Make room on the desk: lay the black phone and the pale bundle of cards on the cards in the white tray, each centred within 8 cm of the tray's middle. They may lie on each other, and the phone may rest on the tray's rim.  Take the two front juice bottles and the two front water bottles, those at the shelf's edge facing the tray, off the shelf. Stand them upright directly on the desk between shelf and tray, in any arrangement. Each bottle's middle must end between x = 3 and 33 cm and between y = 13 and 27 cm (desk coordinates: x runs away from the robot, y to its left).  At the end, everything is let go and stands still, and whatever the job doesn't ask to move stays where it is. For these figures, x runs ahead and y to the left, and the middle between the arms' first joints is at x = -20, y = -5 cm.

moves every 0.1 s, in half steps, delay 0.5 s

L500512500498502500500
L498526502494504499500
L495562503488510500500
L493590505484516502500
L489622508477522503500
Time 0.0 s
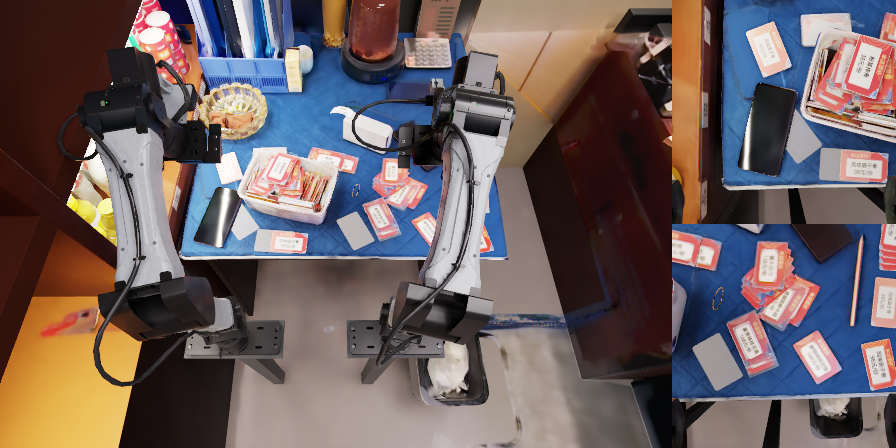C562 R547648364500589545600501499098 L436648368500589546600499501098

L488634514475526502500
L485640522477528503500
L484642524479528503500
L482638526485524504500
L479634529489520506500
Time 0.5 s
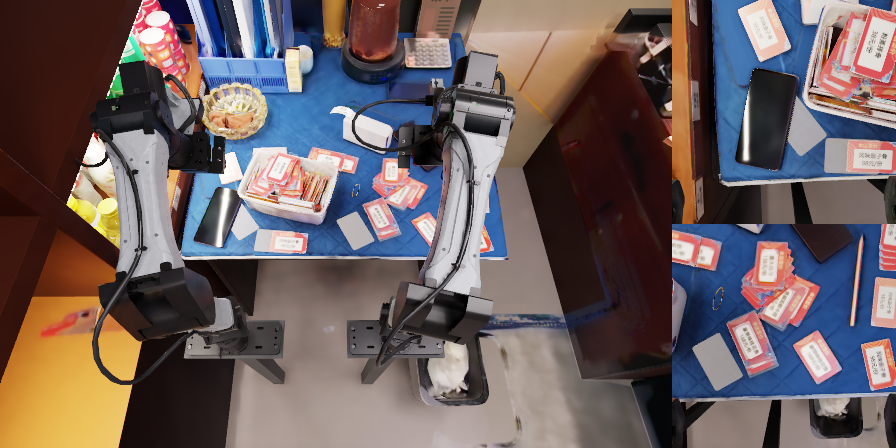C562 R547648364500589545600501499098 L436659367502592538600499497098

L477626533493514505500
L475618535495510505500
L477586529499506504500
L482560524503504505500
L487528516503502505500
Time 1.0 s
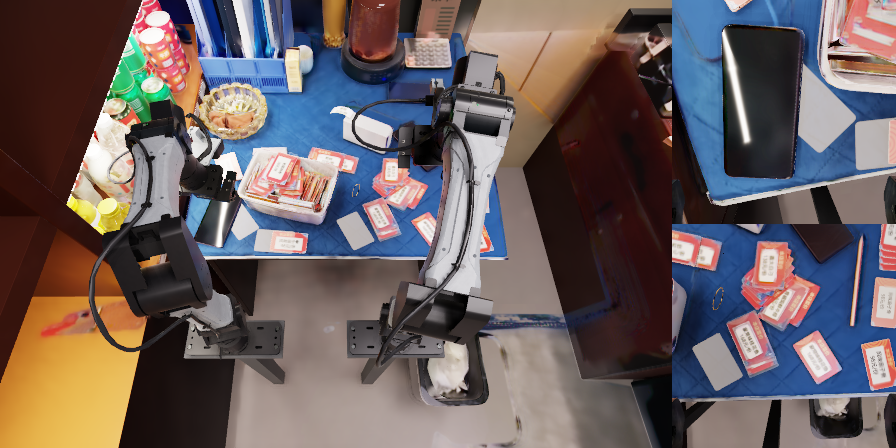C562 R547648364500589545600501499098 L434689368506598519598497482098

L491512507
L494508499
L497508493
L499508492
L500508490
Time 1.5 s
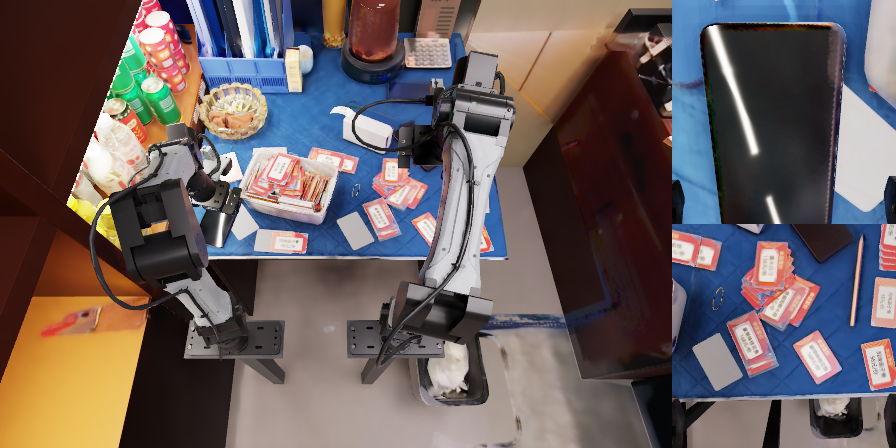C562 R547648364500589545600501499098 L431709373505599515597499477098

L500508490
L499506492
L499502494
L501502494
L501500494
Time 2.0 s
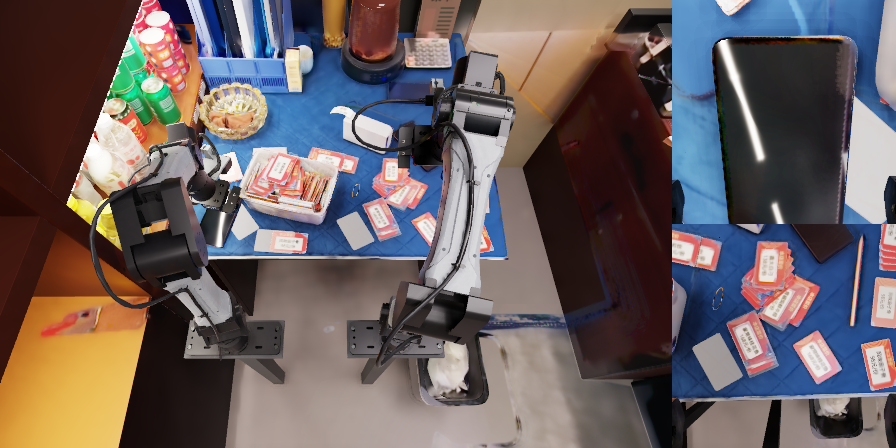C562 R547648364500589545600501499098 L430709374504599517597500477098

L501500496
hold
hold
hold
hold
hold
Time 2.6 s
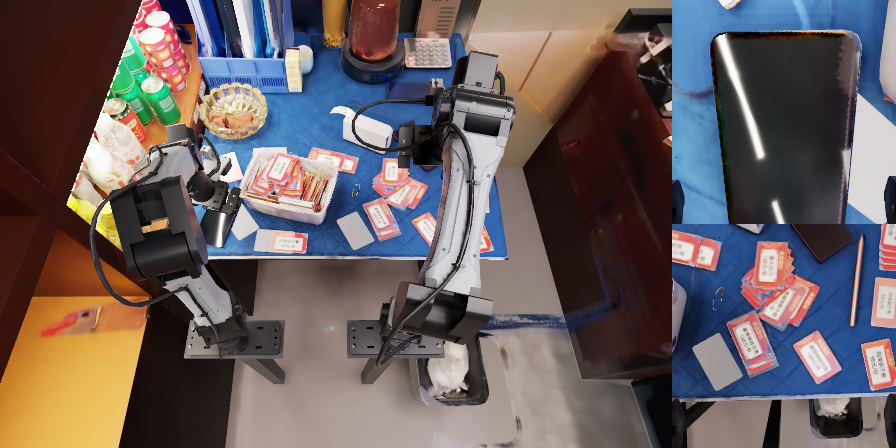C562 R547648364500589545600501499098 L430710374504599516597500477098

L504504501
L508508499
L512512500
L512514500502498500500
L509514505
L507516509
L506514511
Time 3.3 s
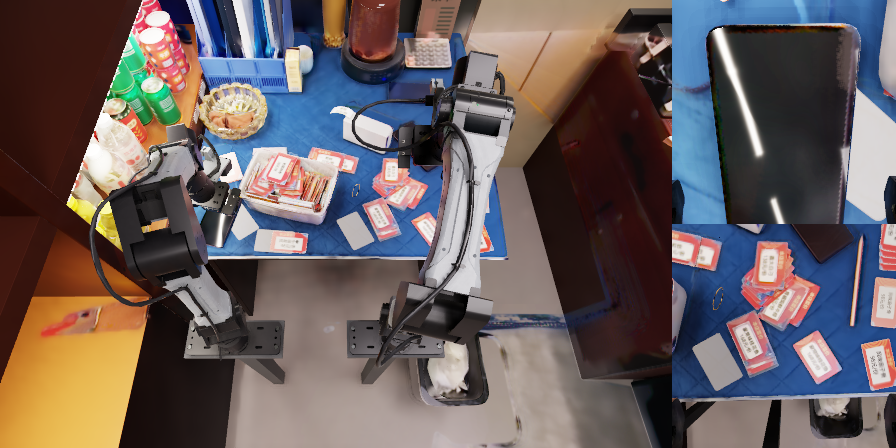C562 R547648364500589545600501499098 L430710373504599515597500477098

L502516510
L500516512
L498516512
L498512512
L498512510
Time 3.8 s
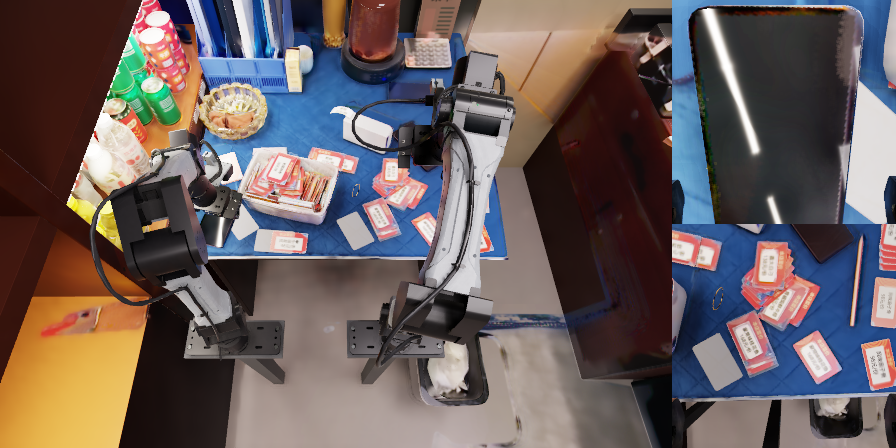C562 R547648364500589545600501499098 L430713372504599514597499478098

L501514508
L503516507
L503518507
L501518508
L500516510
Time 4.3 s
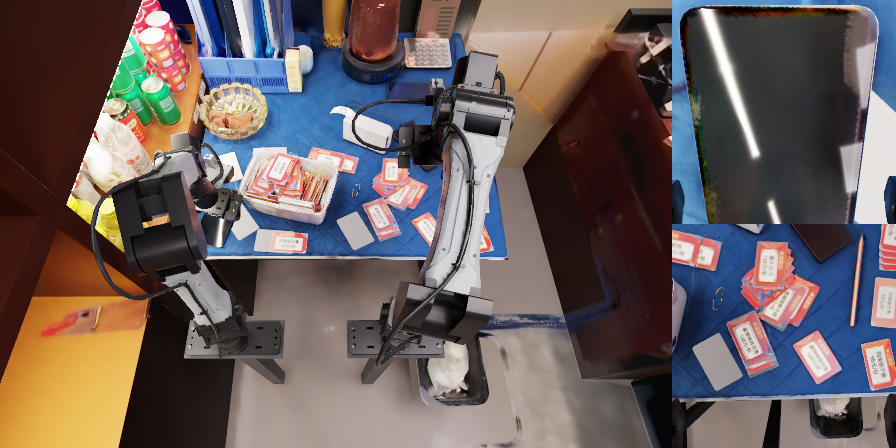C562 R547648364500589545600501499098 L430716372504599514597499478098

L502518510
L503520509
L500500500500500500500
hold
L500498500
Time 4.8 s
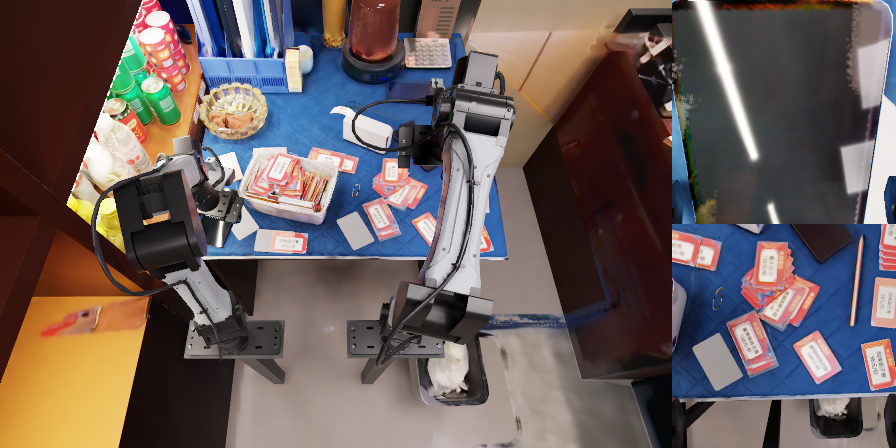C562 R547648364500589545600501499098 L430719372504599513597499478098

L500496502
L500494502
L500492502
L500492502
L501498496498500502500
L502504490496500501500
L502504490496500501460
L502502490496500501460
L499504492496500501460
L499502492498500502460
L501502492498500502460
L501504492496500501460
L498478502502500502490
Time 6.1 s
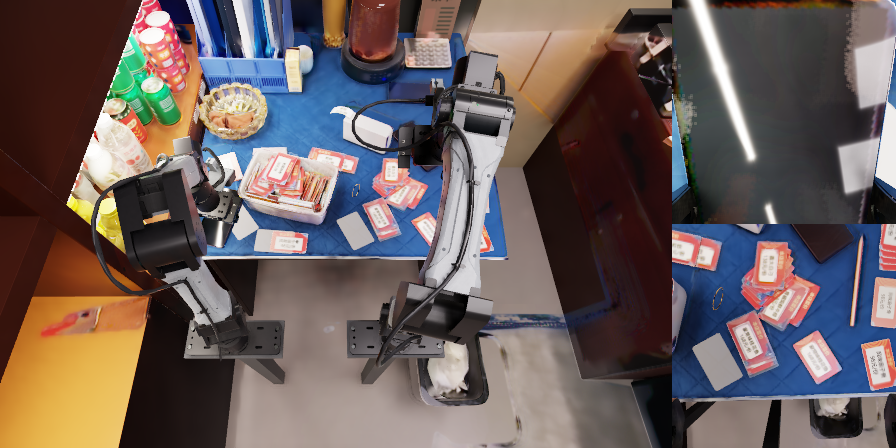C562 R547648364500589545600501499098 L431719372505599513597498478079

L494454511508500503490
L491410509508500503490
L486366510510500503490
L489334521514500502490
L497328520514502502490
L535370525508502499490
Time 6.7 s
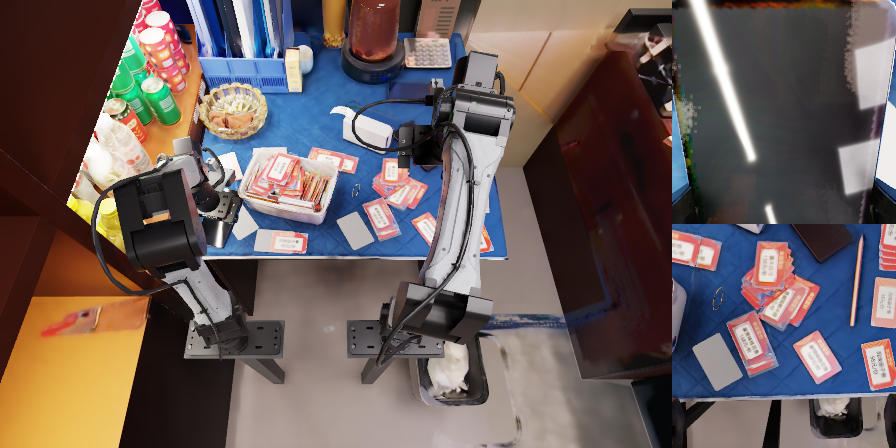C562 R547648364500589545600501499098 L430719371505599512598498478079

L568412531
L605450552503502496490
L624470574
L628480590507496497490
L627480596509494497490
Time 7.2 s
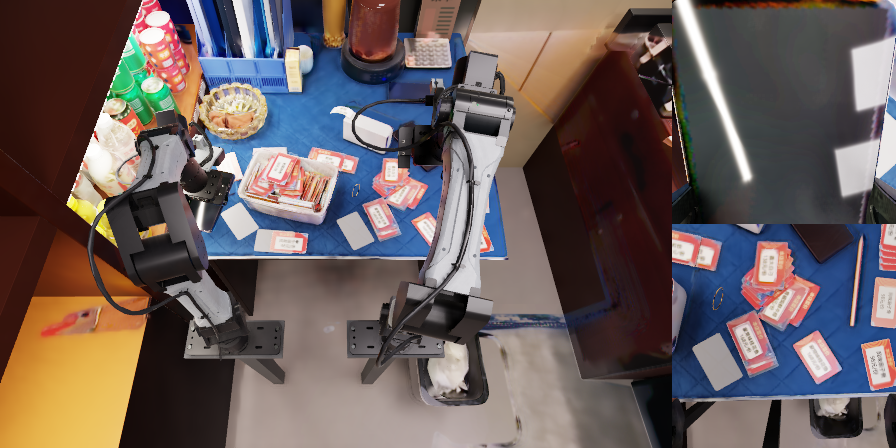C562 R547648364500589545600501499098 L428695374502599515598502478079

L617478593511492496490
L610480590513490496490
L577498564511490496490
L550514546510490498490
L522524526507490497490
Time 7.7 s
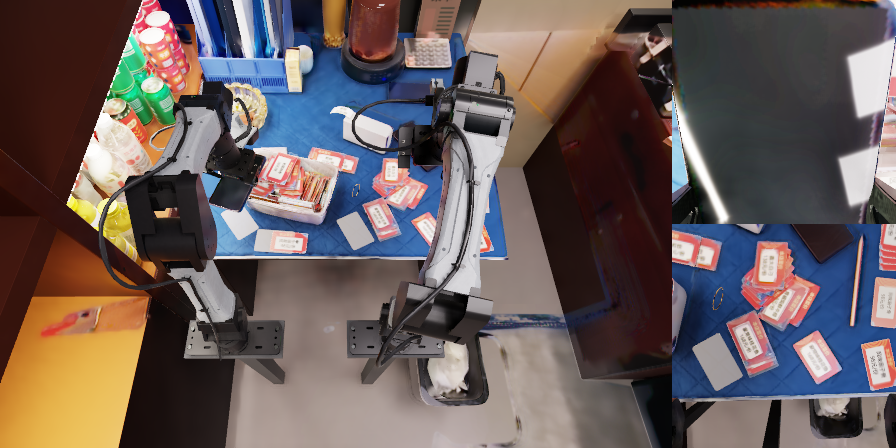C562 R547648364500589545600501499098 L452693385503599511596500471079

L511528520507492497490
L507518517507494497520
L509506520509496497520
L509492524510496498519
L509492520510498498500
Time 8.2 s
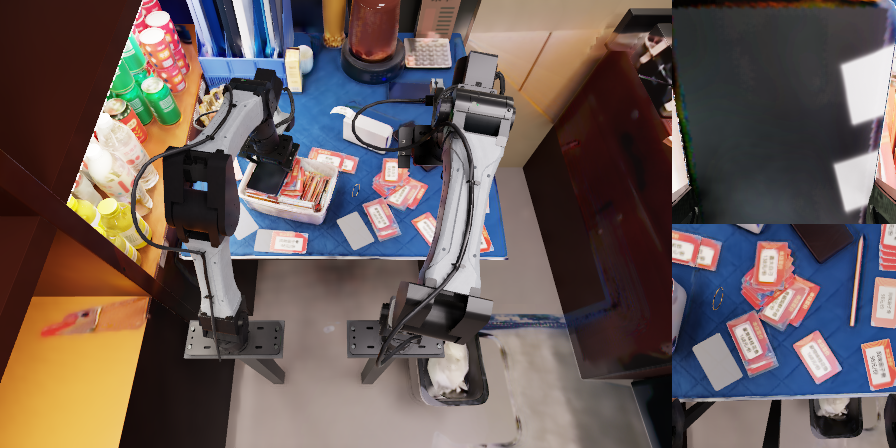C562 R547648364500589545600501499098 L466696394503599510596500472079

L509492518509498497500
L509492518509498497500
L510480514507498497500
L509468509507498497500
L502440510505496497500
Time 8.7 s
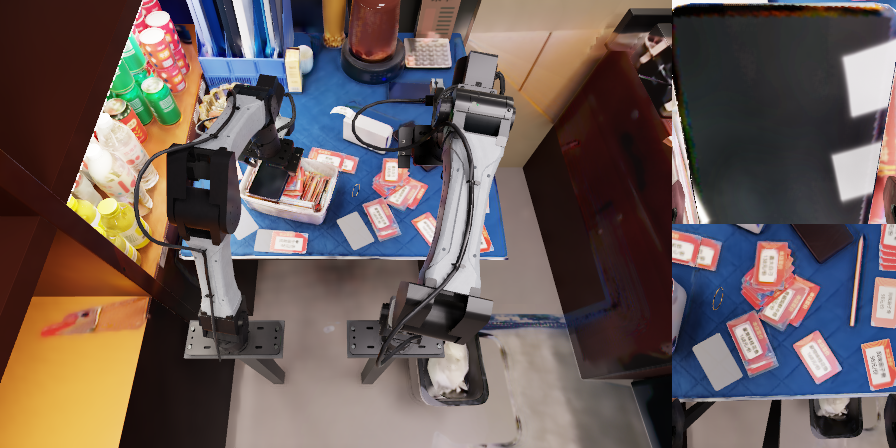C562 R547648364500589545600501499098 L466700395502599510597500474097

L495416509504494499500
L465424515502480498496
L437448515498466500500
L404484518494450499492
L385506525492440499495
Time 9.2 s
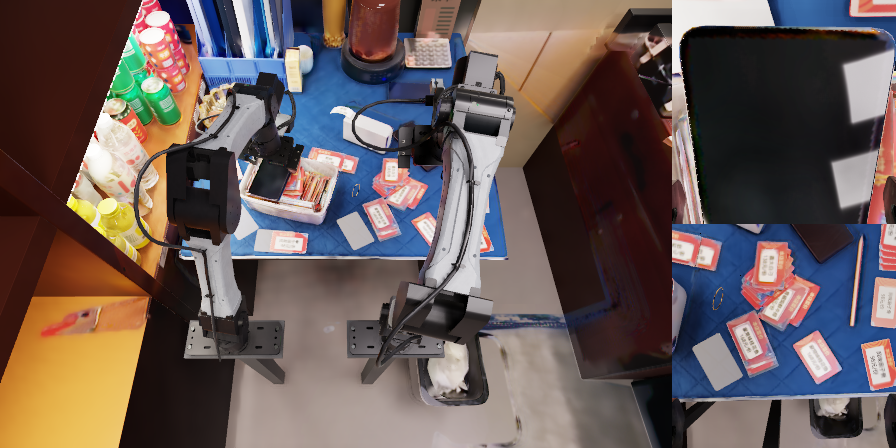C562 R547648364500589545600501499098 L466697397503599513597500476097

L380522532494436499492
L381528537496436499494
L393552538498442500493
L401574538500450500500
L429596530502466502500
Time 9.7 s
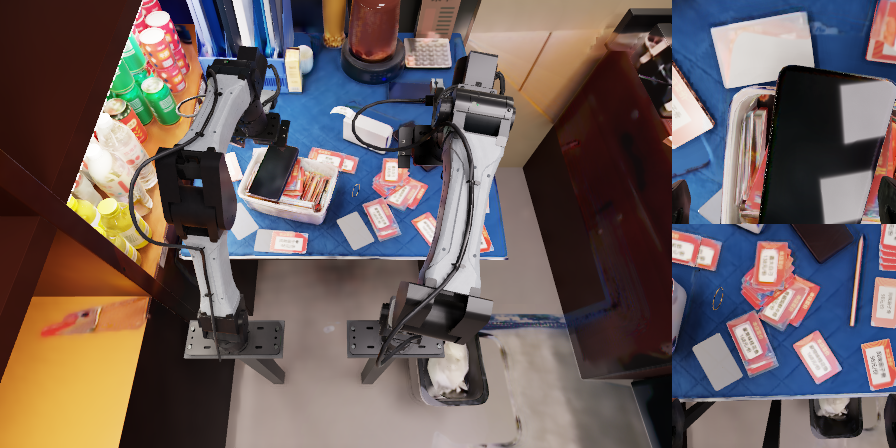C562 R547648364500589545600501499098 L455687403501598518600500497090

L450610525502480502500
L471592518502490502500
L481568519504494501500
L485534518508496501500
L488514512506498501500
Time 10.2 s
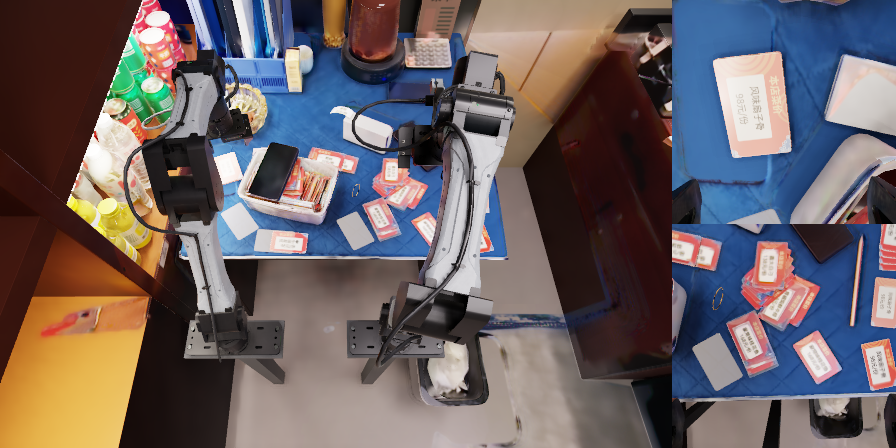C562 R547648364500589545600501499098 L435696409496599514596500530081

L489506506
L490504502
L490504498
L490504498
L492504499
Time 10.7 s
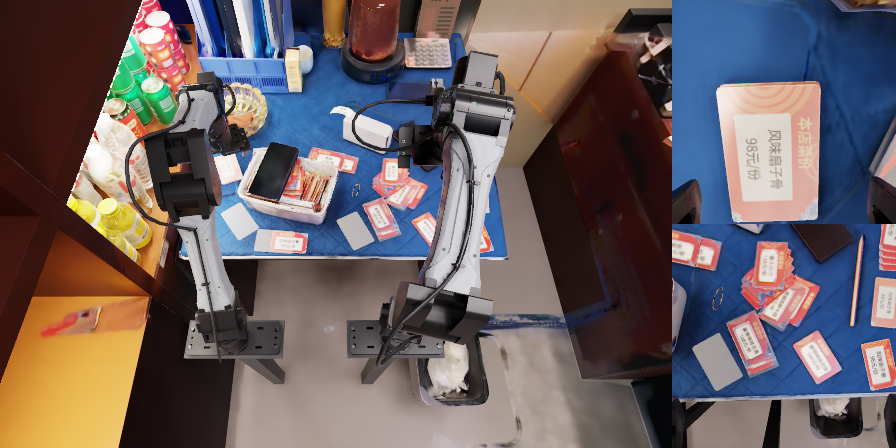C562 R547648364500589545600501499098 L432711411495599514594500535081

L496504497
L500504498
L500504498
L500504498
L500504498
L500504498
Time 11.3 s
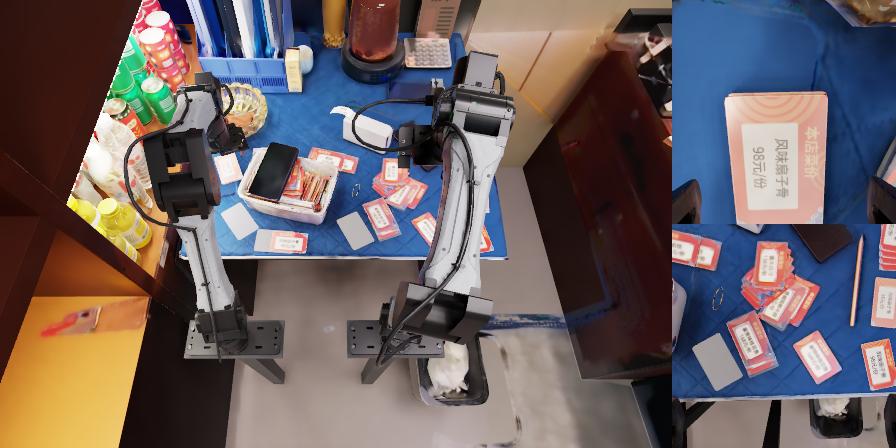C562 R547648364500589545600501499098 L430711411494599515593500536081

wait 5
L498506500
L498512500
L496516499
L496516501
L498516502
L497514504
L497514504
L497514504
L497514504
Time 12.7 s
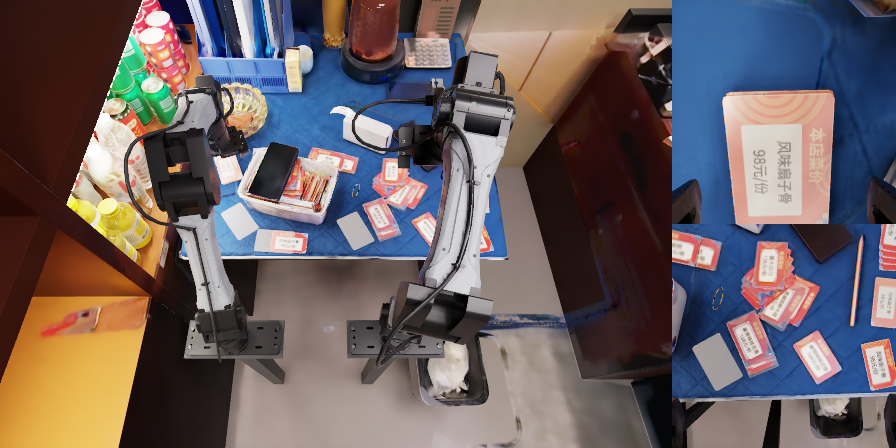C562 R547648364500589545600501499098 L430714411494599514593500536081

L498514502
L497514504
L499514504
L499514504
L499516504
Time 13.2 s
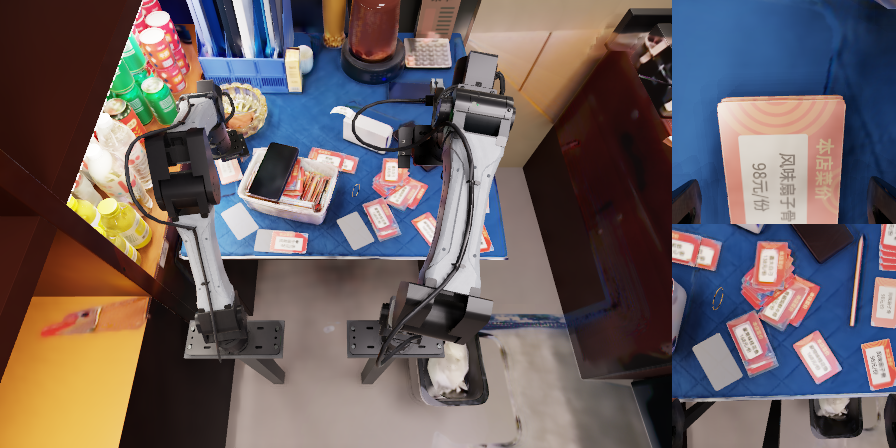C562 R547648364500589545600501499098 L430717410494599514593500536081

L500516502
L500500500
hold
L500498500
L500496500
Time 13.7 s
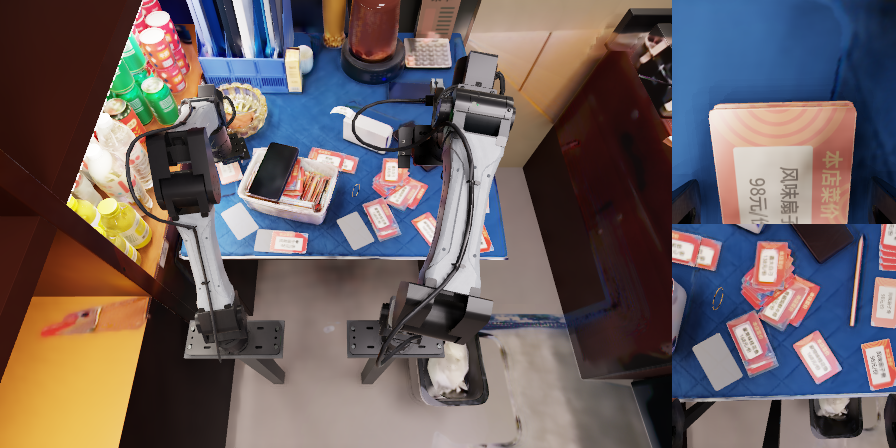C562 R547648364500589545600501499098 L430719410494599514593500536081

L500494498
L500492498
L500492498
L500492498
L500490498500498500500
L500490498500498500460
L500490500500498500460
L500490500502498500460
L502490500502498498460
L502490500502498498460
L502492500502498500460
L502476502
L502462502
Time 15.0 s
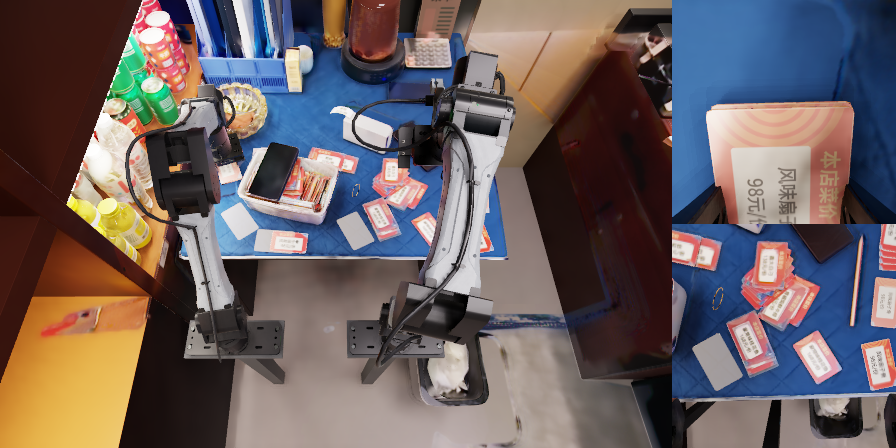C562 R547648364500589545600501499098 L429719410494599514593501536055

L501422504
L501384508
L504348513508502501490
L512336504506504501490
L539362482502518500490
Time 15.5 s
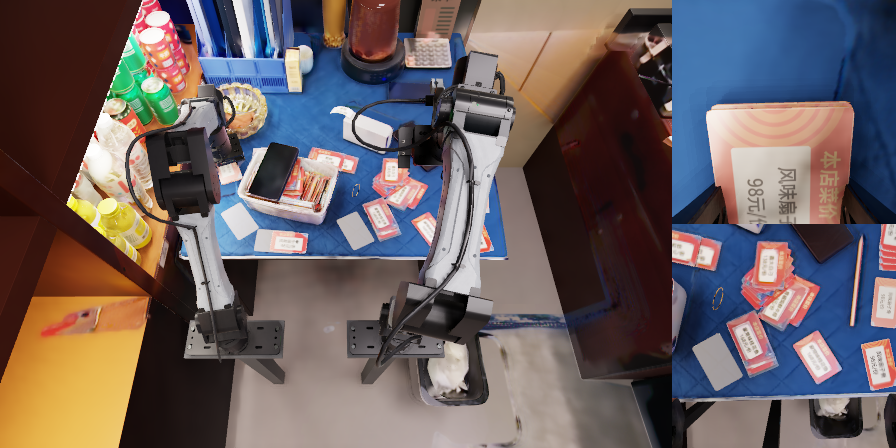C562 R547648364500589545600501499098 L430719410494599513593501537055

L564396463496530499490
L603444445492548499490
L632468445494562499490
L642484445498570500490
L641488451500572498490
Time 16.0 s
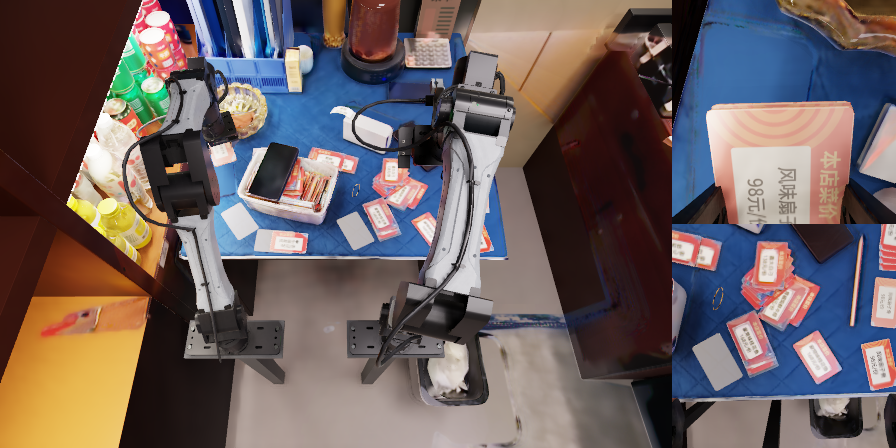C562 R547648364500589545600501499098 L429696413494598518593499537055

L623494466504566499490
L607500476507560497490
L574518489509542497490
L547530499509528497490
L525530508509516497490
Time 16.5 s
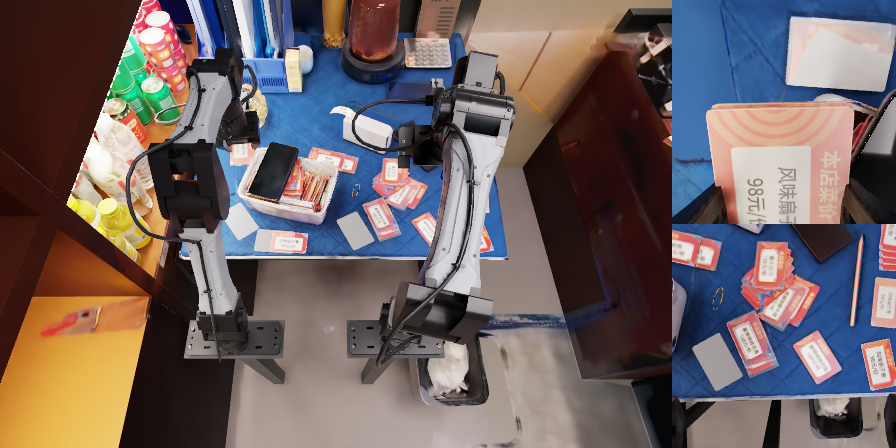C562 R547648364500589545600501499098 L449690402498599513600501508055

L516524515509512497490
L515508519510510498520
L516498517510508498520
L514494514509508497518
L513494510507508497500
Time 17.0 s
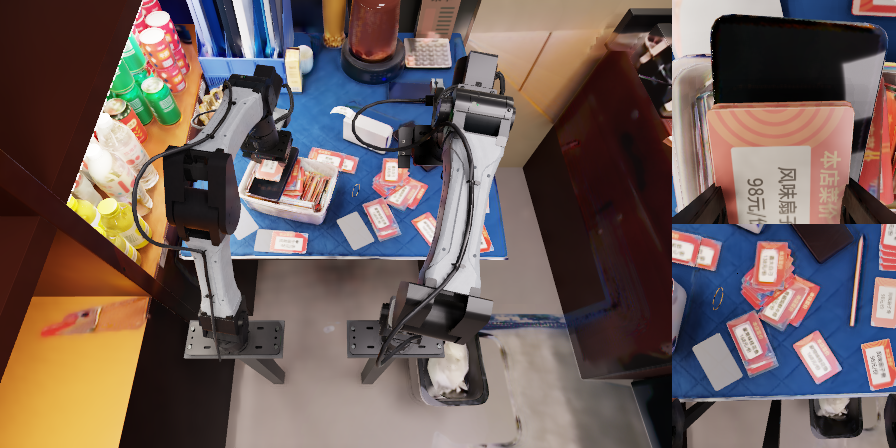C562 R547648364500589545600501499098 L465695395502599511598500480055

L513492508505506497500
L513494506504506499500
L511478506507504497500
L507462505509500497500
L491424503521488495500
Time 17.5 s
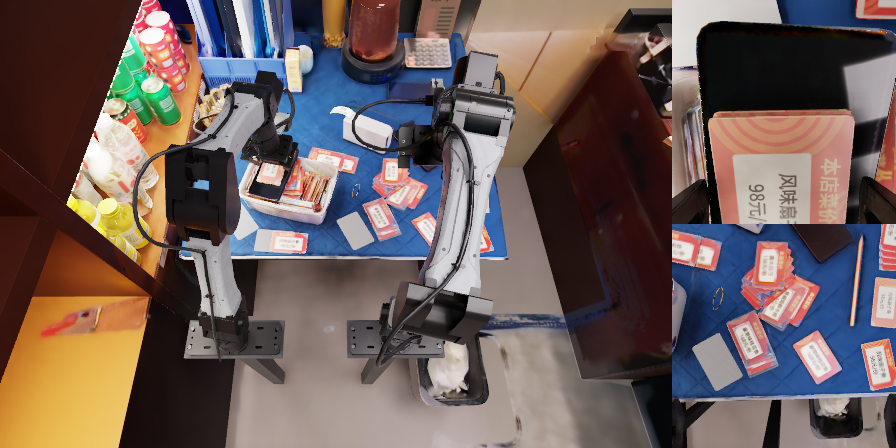C562 R547648364500589545600501499098 L465698396502599513598501478073

L477388503533476493500
L451378492554460492500
L426392481566448494500
L402424477573440497493
L393434496581436502493
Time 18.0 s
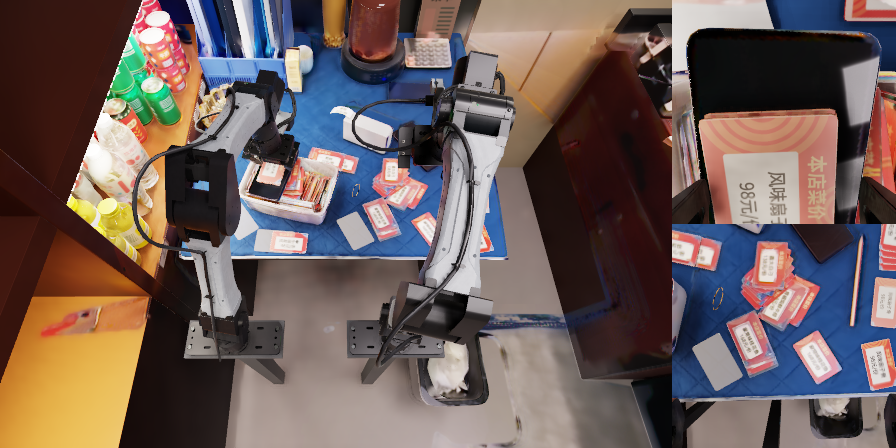C562 R547648364500589545600501499098 L467695396503599516597500477073

L394434508586438509492
L393426514589436514500
L389414513592436520494
L383406509593434524500
L378402504592432530494
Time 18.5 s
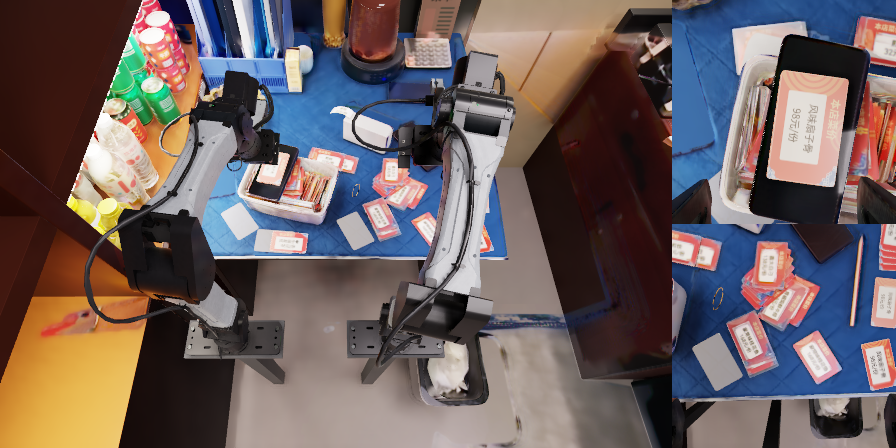C562 R547648364500589545600501499098 L458677388501588547600501498069

L373400499592430536500
L368400500585426541495
L365398500580422545500
L361400507570416547500
L359410509562410546500
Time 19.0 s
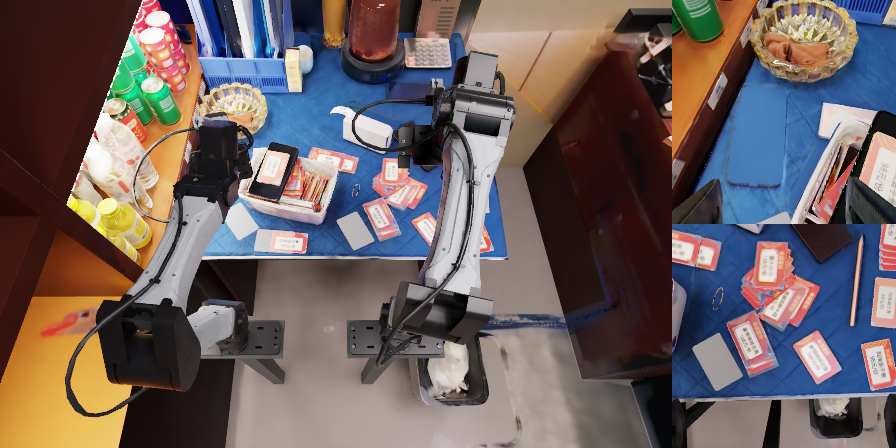C562 R547648364500589545600501499098 L438669383468551580594505535059

L364422514551408540500
L370426515545408535500
L398422509542424529500
L426428493537440520500
L459446476529462510500
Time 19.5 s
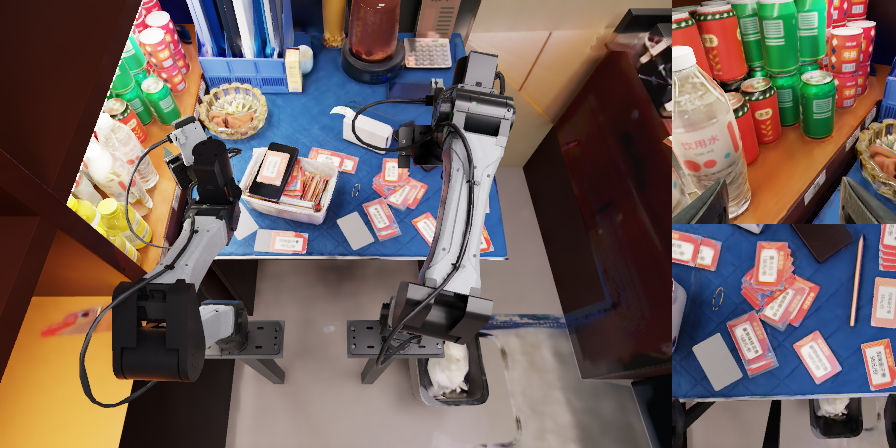C562 R547648364500589545600501499098 L416661387427507568569510572055

L475464478519476505500
L484484483510486502500
L487496494506492501500
L488500500502494500500
L488502502
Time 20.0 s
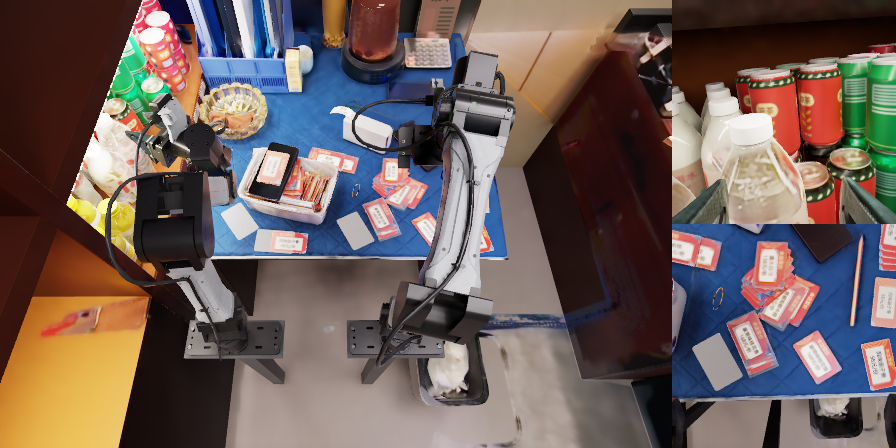C562 R547648364500589545600501499098 L398654392407484532531506595055

L490504502
L495506503
L498504502
hold
hold
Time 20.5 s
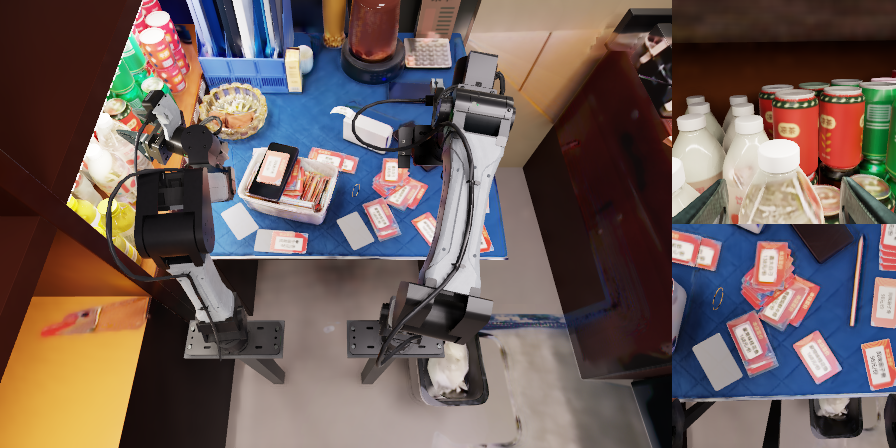C562 R547648364500589545600501499098 L397652390405482527527502596055

hold
L491500503
L481502503
L462504508
L451508517
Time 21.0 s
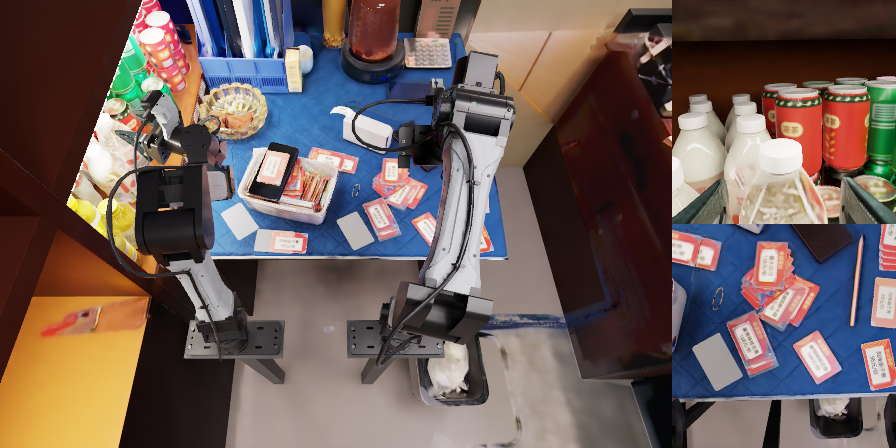C562 R547648364500589545600501499098 L396652390405482526526502597055

L448508524498506500500
L451510529498508500500
L463508529498510500500
L472508526498510500500
L487508522498510500500
L495508517498508500500
L502508514498508500500
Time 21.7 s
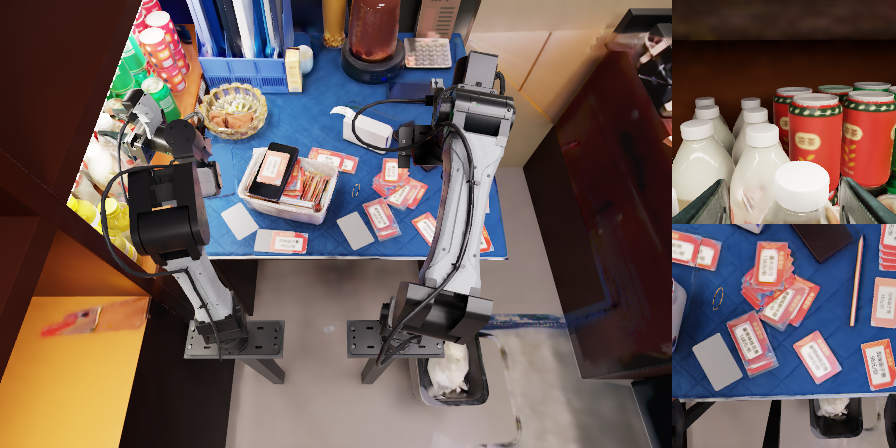C562 R547648364500589545600501499098 L386652390404482521521501598055

L504506513498506500500
L502504510498506500500
L502504510
L503504509
L501502506
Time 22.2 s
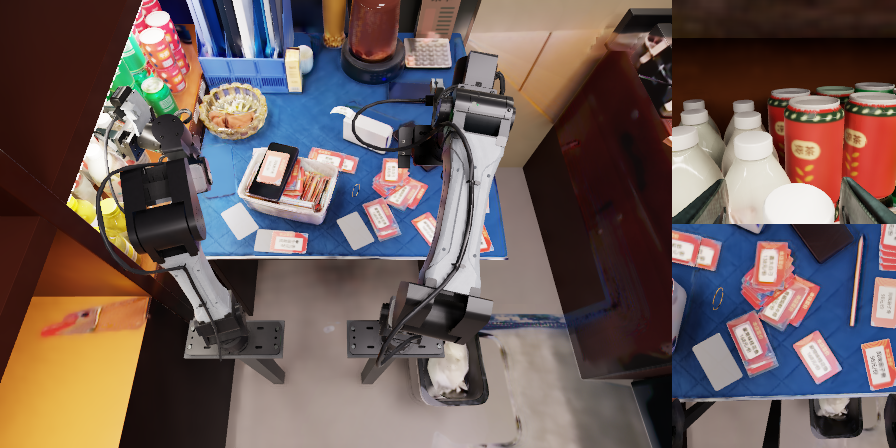C562 R547648364500589545600501499098 L382652392404482523523502597055

L502502502
hold
hold
hold
L500500500500500500460
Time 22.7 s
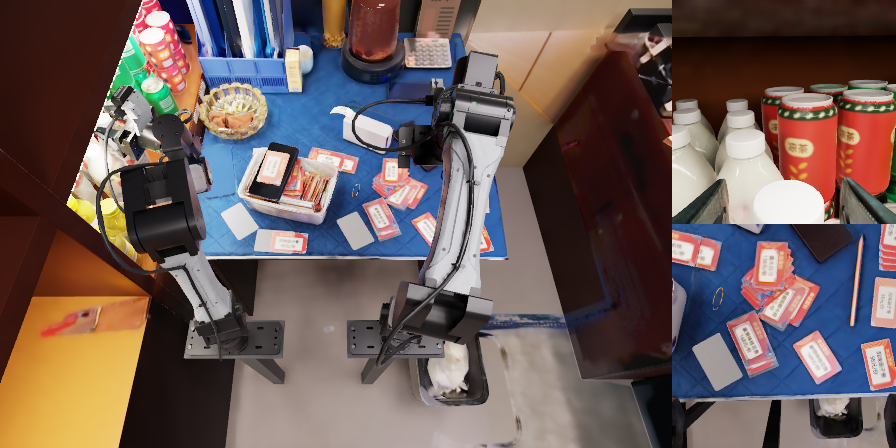C562 R547648364500589545600501499098 L382653393405482525525502597055

L500500500500500500460
L500500500500500500465
L500500498500500500472
L500500498500500500472
L500500498500500500472
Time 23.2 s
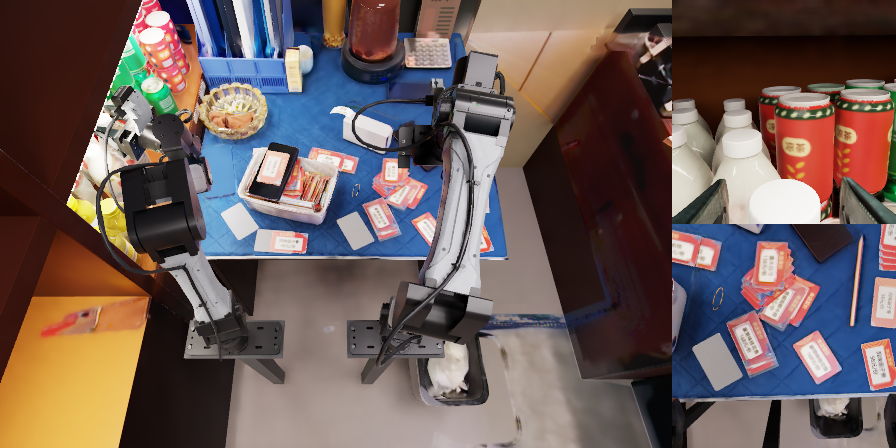C562 R547648364500589545600501499098 L382653393405482526526502597036

L502480498510502503490
L505458497517504507490
L507432495525504508490
L509404493533506511490
L528402490533516511490
L547400487533526511490
L579398484535542511490
L610396484536558514490
L625396517539564512490
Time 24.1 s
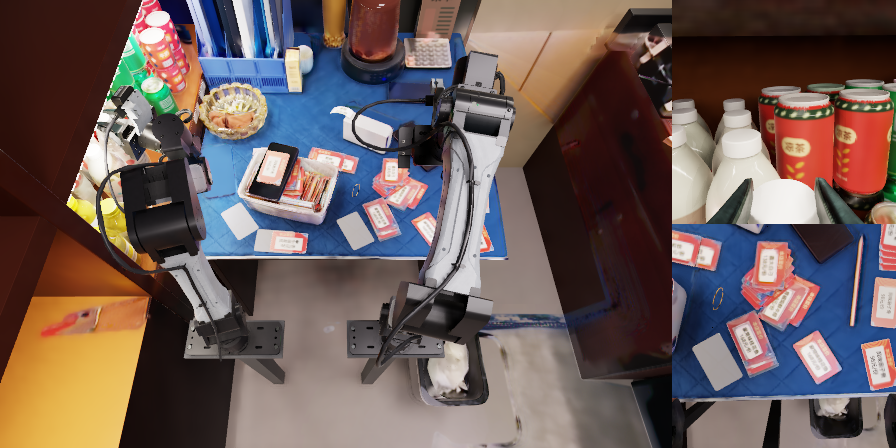C562 R547648364500589545600501499098 L382653393405482526526503597029

L624398551541566512490
L617404583541562510490
L613406598539558508490
L602406600539550508490
L595404595542546506490
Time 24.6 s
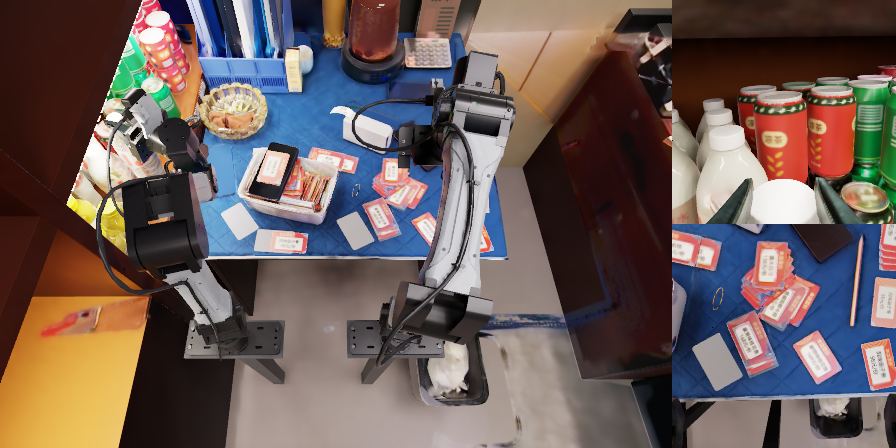C562 R547648364500589545600501499098 L393651393412483545545503589029

L572418561542536504490
L549432534542526504490
L527444506542514502490
L515444492546508503490
L513428482550506502490
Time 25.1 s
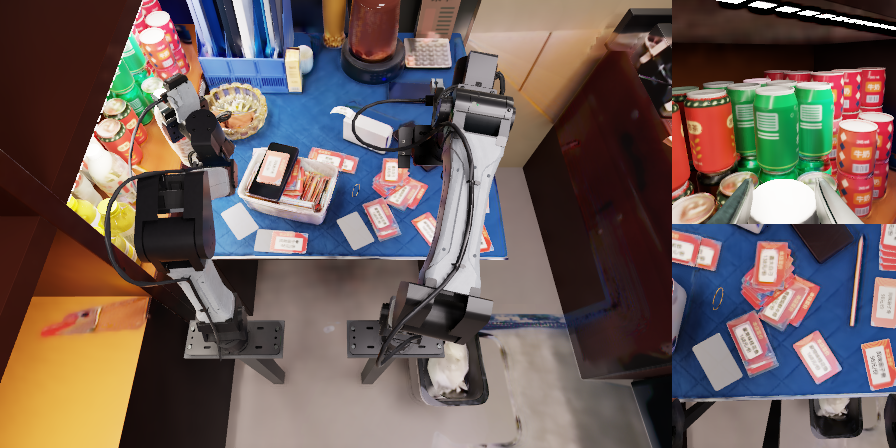C562 R547648364500589545600501499098 L411652412430483569570502572029

L512414475552504502490
L510430475542502502490
L508456477528502500490
L507480481516500500490
L506506487504500501490
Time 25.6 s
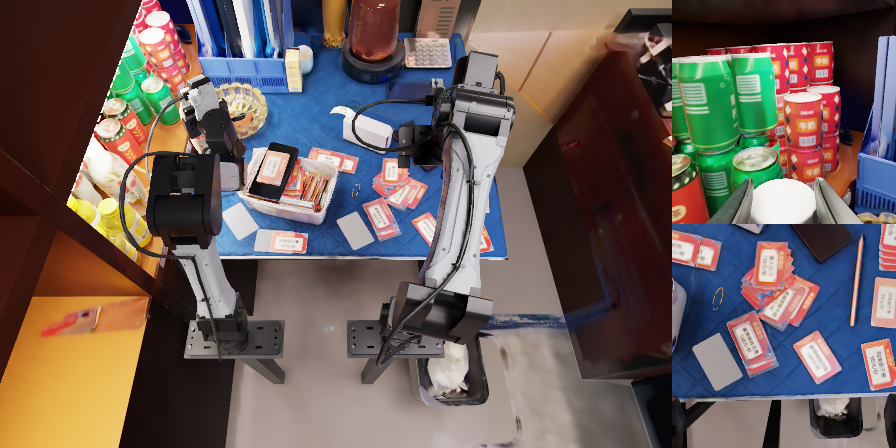C562 R547648364500589545600501499098 L418664423439487578578505562029

L505506491502500500532
L505504491502500500532
L505504493502500500526
L505504493
L505504493
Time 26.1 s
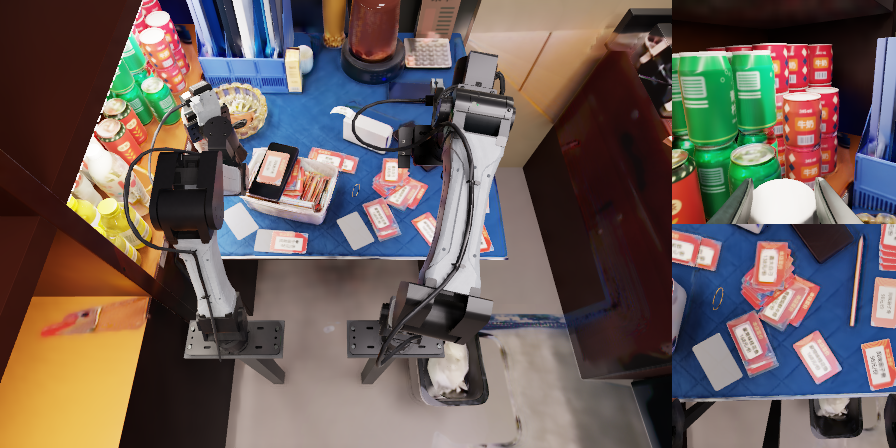C562 R547648364500589545600501499098 L418665422439484577578502562029

L505504493
L512494486
L519482479
L524458447502496500500
L523426416504492501500
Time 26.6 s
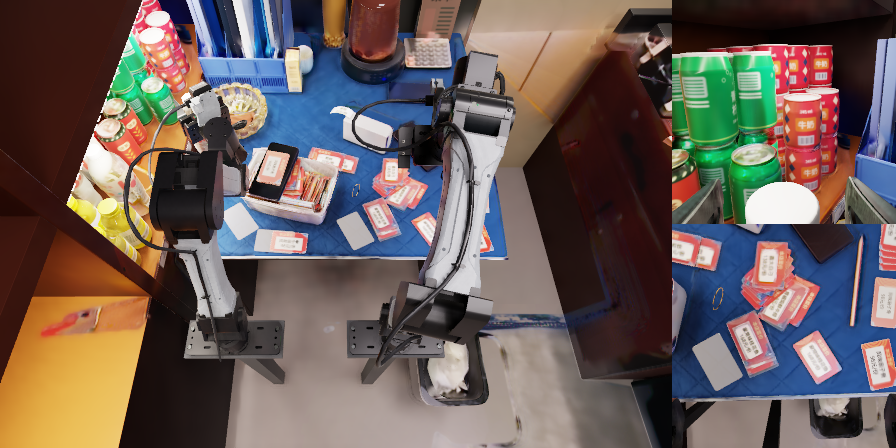C562 R547648364500589545600501499098 L418665421439483577578502562060

L496414378508484501500
L467424357506474501500
L440460347500468500500
L428480345496464501500
L418488346496462501500
